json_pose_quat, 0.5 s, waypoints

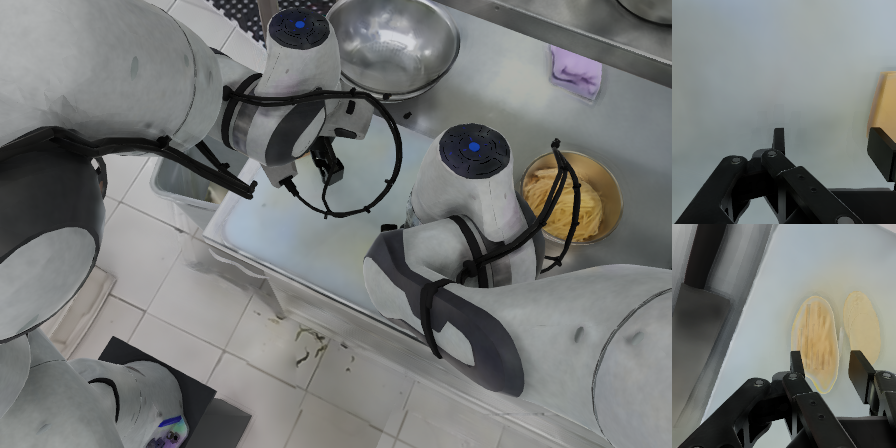R 403 0 91, 0 0 -100, -41 91 0, 38. L 482 220 71, 2 -3 -100, 57 82 -1, 64. Camera 127 11 876, 31 15 -94, 44 -90 0
{"right": {"position": [0.403, 0.000, 0.091], "rotation": [0.001, -0.210, 0.978, -0.002], "gripper": 0.038}, "left": {"position": [0.482, 0.220, 0.071], "rotation": [0.013, 0.298, 0.955, -0.010], "gripper": 0.064}}

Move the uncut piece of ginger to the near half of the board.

{"right": {"position": [0.406, -0.002, 0.054], "rotation": [0.001, -0.203, 0.979, 0.001], "gripper": 0.039}, "left": {"position": [0.503, 0.263, 0.071], "rotation": [0.176, 0.321, 0.929, -0.060]}}
